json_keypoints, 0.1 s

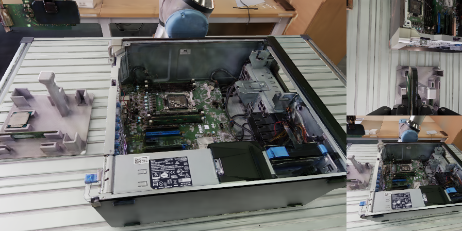R 220 -320 254, 30 1 -95, 95 1 30, 14. Camera 741 -125 493, -62 13 -78, 12 99 7
{"arm": {"points": [183.5, -320.6, 368.3, 203.5, -320.0, 248.7, 235.9, -319.5, 259.0]}}

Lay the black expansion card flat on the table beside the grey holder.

{"arm": {"points": [179.8, -325.5, 360.6, 208.7, -323.9, 243.7, 227.6, -323.7, 250.1]}}
